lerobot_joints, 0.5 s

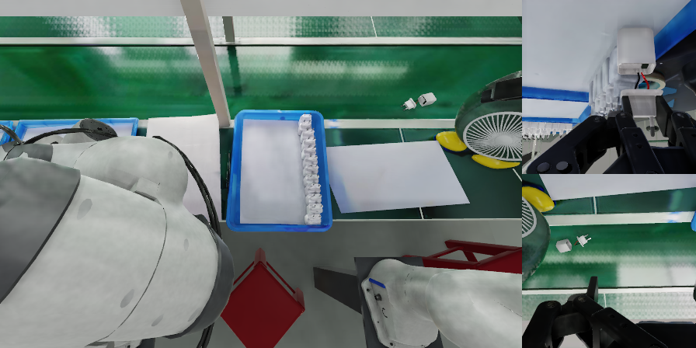R joints -5 -63 -7 -161 -3 127 -9, 347 -446 398, 48 0 -88, 2 100 2, 87. L joints -90 54 75 -168 -15 154 -103, 251 599 96, -26 74 -62, -95 -33 0, 28. Camera 84 1 725, 34 -1 -94, -1 -100 0
{"right_j1.pos": -5.3, "right_j2.pos": -63.2, "right_j3.pos": -6.9, "right_j4.pos": -161.3, "right_j5.pos": -2.6, "right_j6.pos": 126.9, "right_j7.pos": -8.6, "right_grip.pos": 100, "left_j1.pos": -89.9, "left_j2.pos": 53.5, "left_j3.pos": 75.4, "left_j4.pos": -168.0, "left_j5.pos": -14.6, "left_j6.pos": 154.3, "left_j7.pos": -103.2, "left_grip.pos": 31}

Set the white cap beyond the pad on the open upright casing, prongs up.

{"right_j1.pos": -5.3, "right_j2.pos": -63.2, "right_j3.pos": -6.9, "right_j4.pos": -161.3, "right_j5.pos": -2.6, "right_j6.pos": 126.9, "right_j7.pos": -8.6, "right_grip.pos": 100, "left_j1.pos": -89.6, "left_j2.pos": 54.1, "left_j3.pos": 75.0, "left_j4.pos": -167.3, "left_j5.pos": -15.2, "left_j6.pos": 153.8, "left_j7.pos": -103.6, "left_grip.pos": 0}
